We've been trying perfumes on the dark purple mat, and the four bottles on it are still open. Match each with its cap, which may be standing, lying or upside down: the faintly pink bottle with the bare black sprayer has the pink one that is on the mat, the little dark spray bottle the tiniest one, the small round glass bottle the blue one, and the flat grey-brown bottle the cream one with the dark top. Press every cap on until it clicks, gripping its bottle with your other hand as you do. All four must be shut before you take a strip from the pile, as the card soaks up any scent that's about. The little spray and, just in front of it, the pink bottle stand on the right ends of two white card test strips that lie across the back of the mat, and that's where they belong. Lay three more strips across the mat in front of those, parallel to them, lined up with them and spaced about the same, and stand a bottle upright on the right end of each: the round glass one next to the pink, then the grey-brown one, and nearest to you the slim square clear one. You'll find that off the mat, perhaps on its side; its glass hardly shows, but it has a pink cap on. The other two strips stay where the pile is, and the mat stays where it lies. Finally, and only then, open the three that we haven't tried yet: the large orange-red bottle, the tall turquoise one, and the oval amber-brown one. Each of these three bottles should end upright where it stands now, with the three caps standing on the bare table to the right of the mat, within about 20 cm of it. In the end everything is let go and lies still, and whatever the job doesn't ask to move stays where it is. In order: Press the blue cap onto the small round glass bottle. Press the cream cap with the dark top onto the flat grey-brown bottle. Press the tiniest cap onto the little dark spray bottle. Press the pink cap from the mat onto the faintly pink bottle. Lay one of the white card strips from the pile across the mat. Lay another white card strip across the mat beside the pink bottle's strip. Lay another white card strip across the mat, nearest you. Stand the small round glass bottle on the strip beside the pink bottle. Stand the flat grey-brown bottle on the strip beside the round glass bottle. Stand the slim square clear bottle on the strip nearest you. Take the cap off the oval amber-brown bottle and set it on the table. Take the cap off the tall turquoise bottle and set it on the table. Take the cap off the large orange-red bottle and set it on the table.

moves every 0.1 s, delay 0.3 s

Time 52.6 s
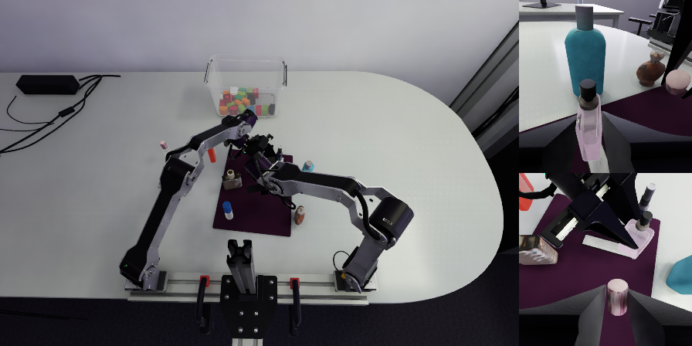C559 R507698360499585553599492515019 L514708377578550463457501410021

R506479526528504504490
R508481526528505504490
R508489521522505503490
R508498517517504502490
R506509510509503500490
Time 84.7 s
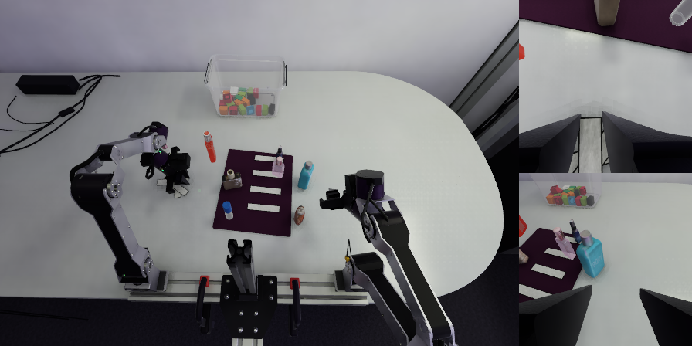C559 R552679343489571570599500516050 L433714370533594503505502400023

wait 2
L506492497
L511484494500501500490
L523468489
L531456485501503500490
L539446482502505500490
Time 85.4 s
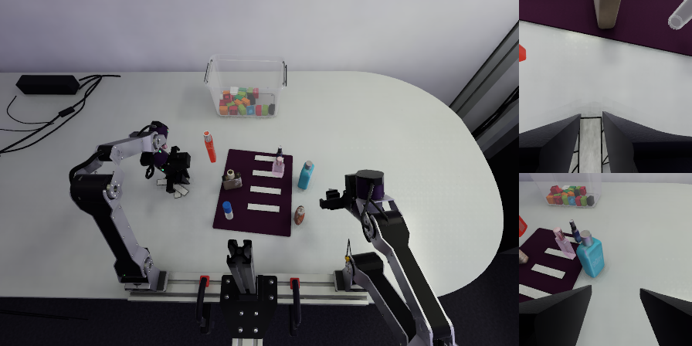C559 R552679343489571570599500516050 L434713369533594503505501400023

L543442481503505500490
L549448478503505500490
L554455475503505499490
L560470469503506499490
L564482466502506500490
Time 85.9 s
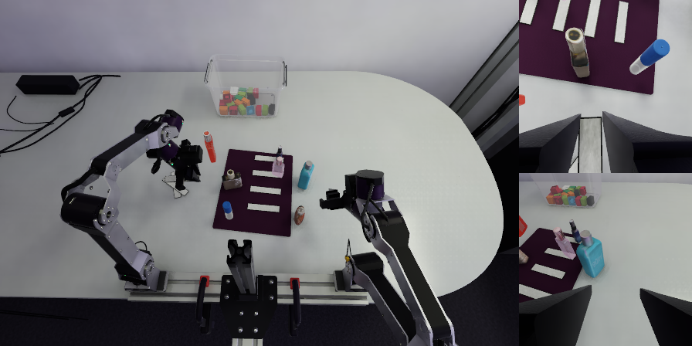C559 R552679343489571570599500516050 L449692360534594500503499400023

L566492463502507500490
L567497463502507500490
L567501462501507500490
L568504462500507500490
L561518465500507500490
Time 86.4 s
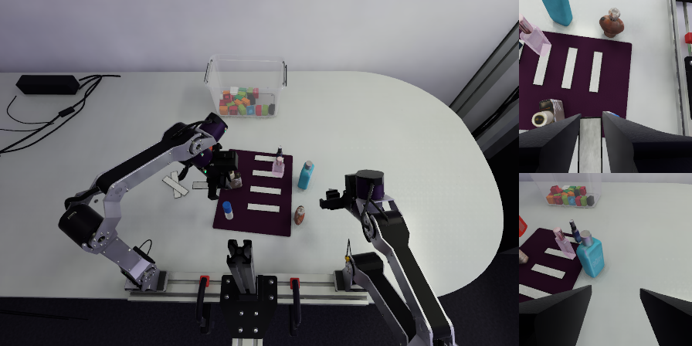C559 R552679343489571570599500516050 L477681346534594501501501400023

L554532469500507501490
L537553477500506502490
L523569483499505502490
L509573488499503504490
L501572491498502505490
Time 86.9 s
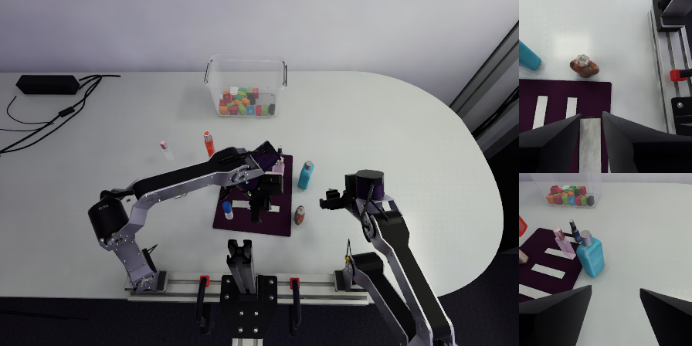C559 R552679343489571570599500516050 L505686332537593500493503400023

L499554493498501503490
L496540495499500503490
L496526497
L498519498
L498512499
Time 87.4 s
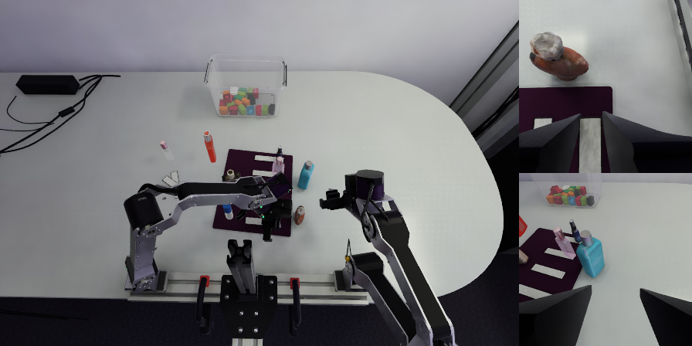C559 R552679343489571570599500516050 L511713329535594499490503401023

L497508498
L498505499
L499503499
L499503499
L499503499
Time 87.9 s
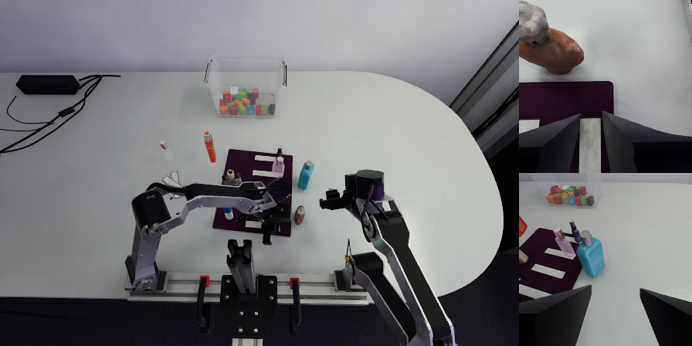C559 R552679343489571570599500516050 L510718328535594498489502401023

L499503499
L499502499
hold
hold
hold
L500500500500500500517
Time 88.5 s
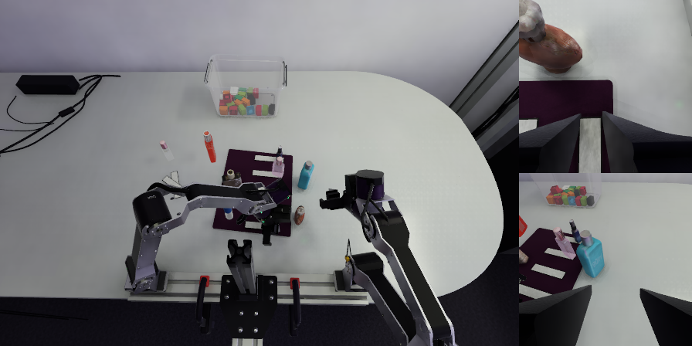C559 R552679343489571570599500516050 L510718328534594499489502401023

L500500500500500500517
L500500500499500500514
hold
hold
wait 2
L499489501
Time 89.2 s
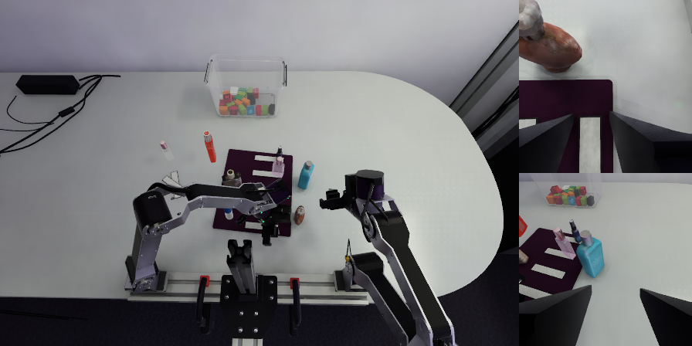C559 R552679343489571570599500516050 L510719328534594498489502401038

L498479501500501499500
L492457504500501494510
L486440507500501490510
L476429511501501487506
L469428512500501487500
L456437515500500486500
L447447519500499485500
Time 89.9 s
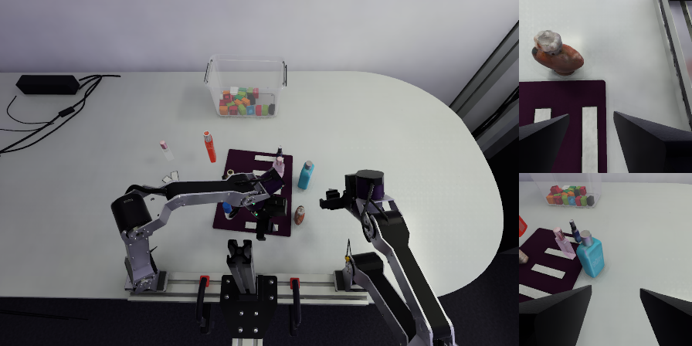C559 R552679343489571570599500516050 L506704328539592495487500401047

L434470521499498486500
L428487522499498486500
L432514520498496487500
L441533518497496488500
L460550510496496490500
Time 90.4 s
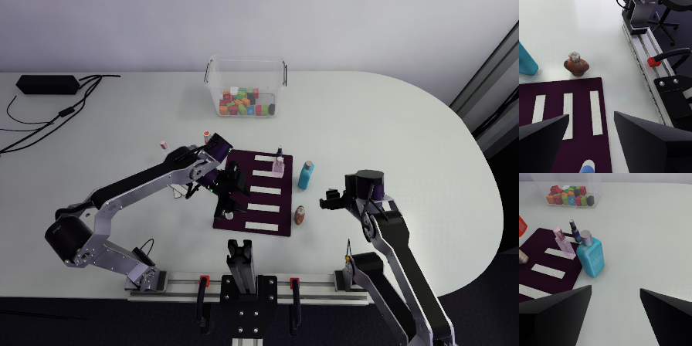C559 R552679343489571570599500516050 L484681334559580490480502402048

L475558506494496491500
L487547500495499494500
L492533498495499498500
L497515499
L499506499
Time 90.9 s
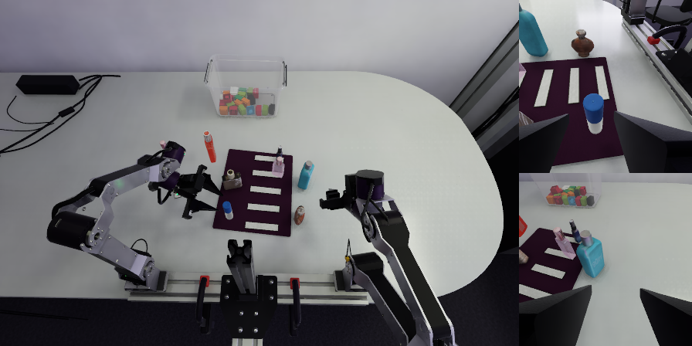C559 R552679343489571570599500516050 L465698340574566489481504402048

hold
hold
hold
hold
L505505499
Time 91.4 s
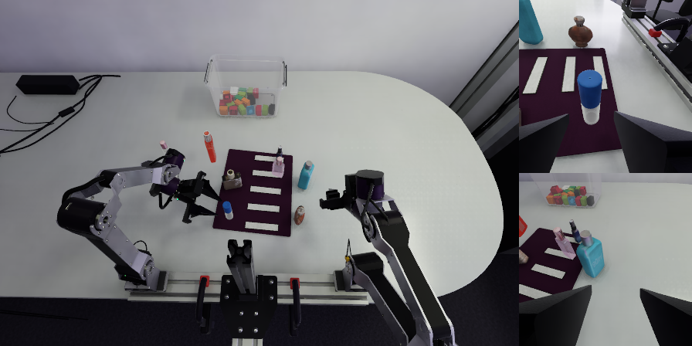C559 R552679343489571570599500516050 L464704339575565487482501402048

L511510499
L516514496
L519516493
L516514493
L512512493
L506507496499501500460
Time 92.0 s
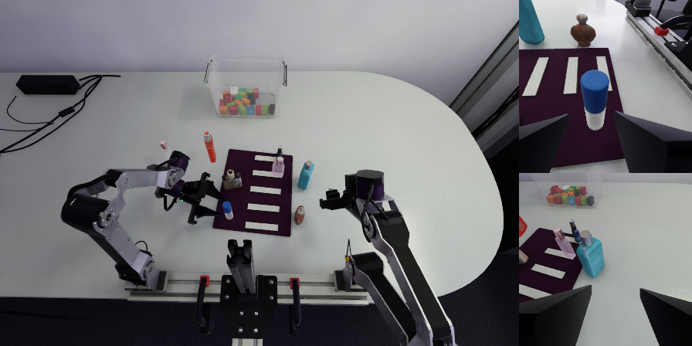C559 R552679343489571570599500516050 L468707340576565489483502401048

L502504497499501500460
L500501499499500501467
L500501499499500501477
L501501499500500500477
L501501500500500500477
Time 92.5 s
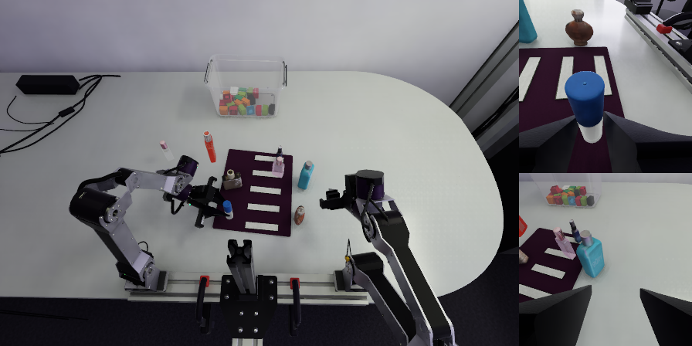C559 R552679343489571570599500516050 L471710338576564487482502402025

L501493499
L500486499
L500483500
L502481504
L502487504
L501492503
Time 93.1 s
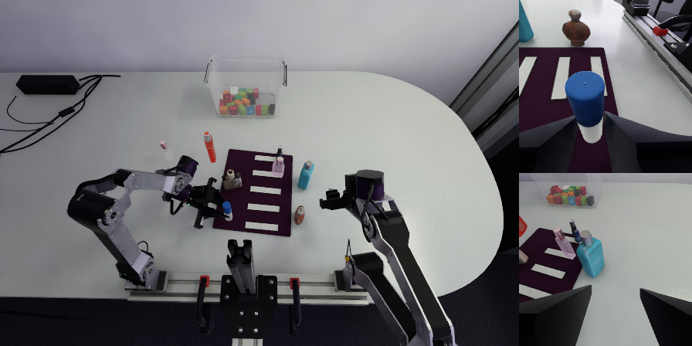C559 R552679343489571570599500516050 L471709337575565486482499402025

L501496503
L501497503
L501497503
L500497502
L500498502
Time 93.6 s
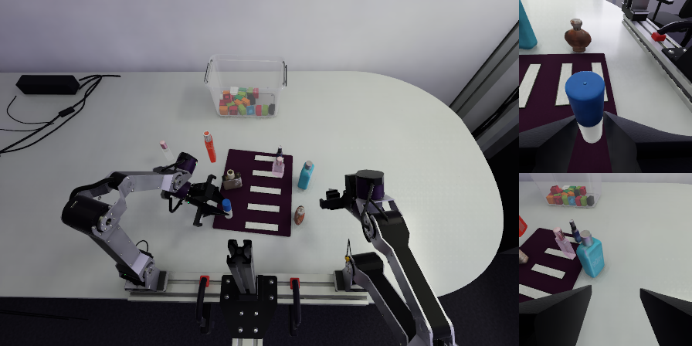C559 R552679343489571570599500516050 L471706337575564486482500402025

hold
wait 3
L507493504500499500490
L513487508500498500490
L529478517501497499490
L540474523502496499490
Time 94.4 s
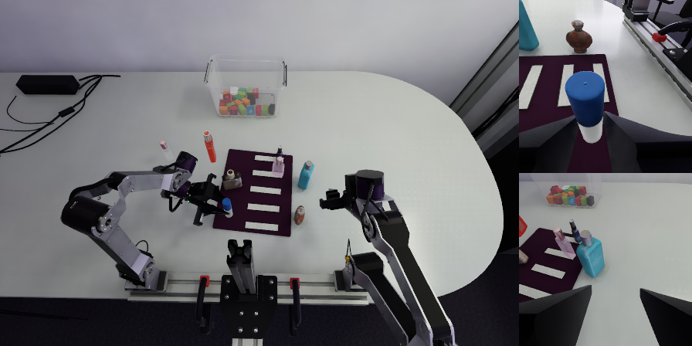C559 R552679343489571570599500516050 L472705338575564487483500402025

L553479530504497499490
L560488533503497499490
L561505531501497499490
L559519530500496499490
L546529522499497500490
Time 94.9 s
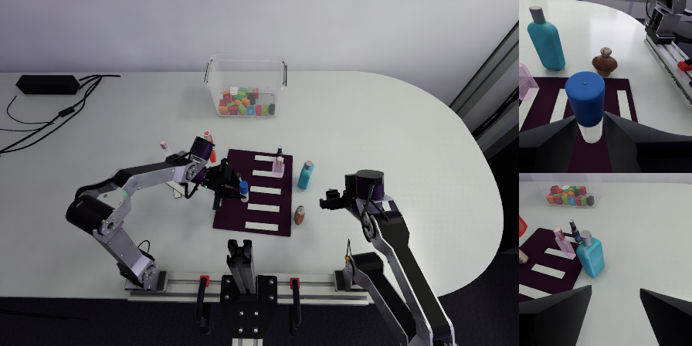C559 R552679343489571570599500516050 L488695349576564495493500400025

L534534514499498501490
L518533506
L507530501
L501524499
L500519498
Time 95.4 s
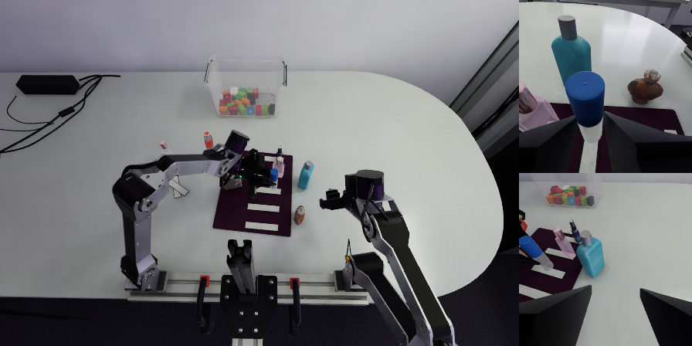C559 R552679343489571570599500516050 L509702362578563501500502400025

L499512498
L499507497
L499505498
L499504498
L499503498
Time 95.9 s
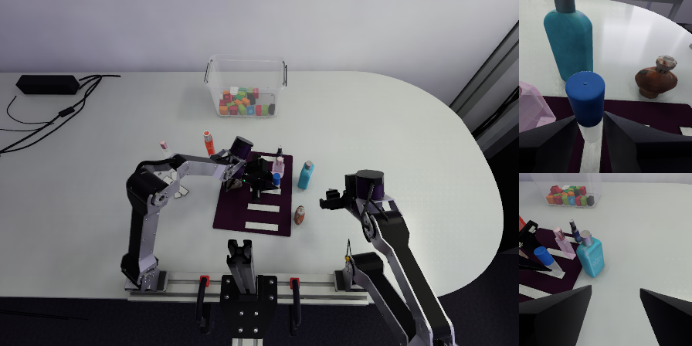C559 R552679343489571570599500516050 L511709362578563501500501400025

L499503498
L500503499
hold
hold
hold
hold
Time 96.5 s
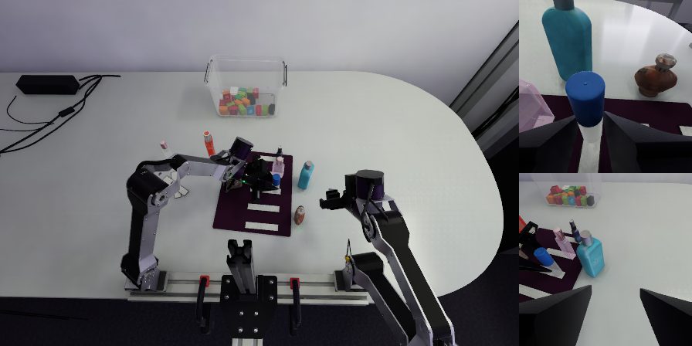C559 R552679343489571570599500516050 L510710362577563501500501400025

L500500500500500500521
L500500500500500500521
L500500500500500500517
hold
hold
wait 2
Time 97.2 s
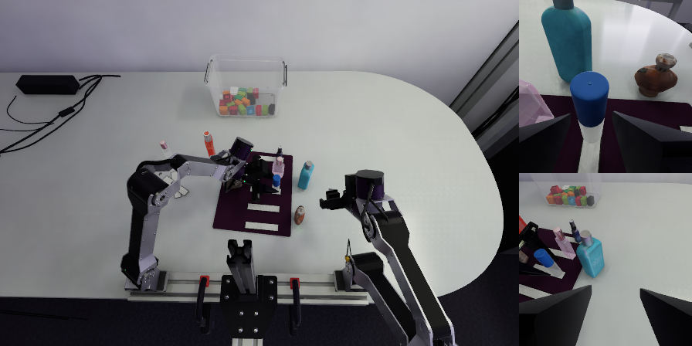C559 R552679343489571570599500516050 L511710362577563501500501400044

L491496500
L482493500
L477477501500498499500
L476463503501496498500
L480448504502493496500
L482442504503491495500
L469455503503491495500
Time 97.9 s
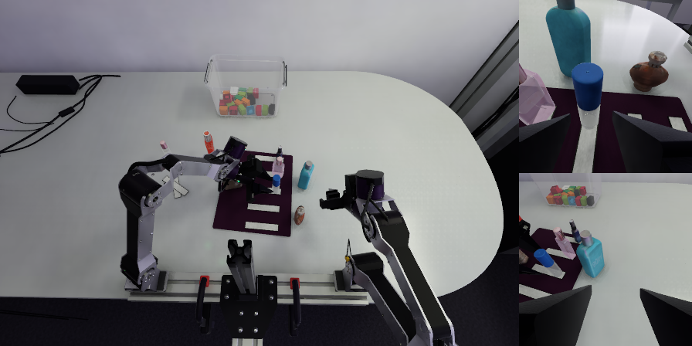C559 R552679343489571570599500516050 L505707361577564501502500400044

L455470503503491495500
L439487503501489496500
L431495503501489496500
L431505504501488496500
L435514505501487496500
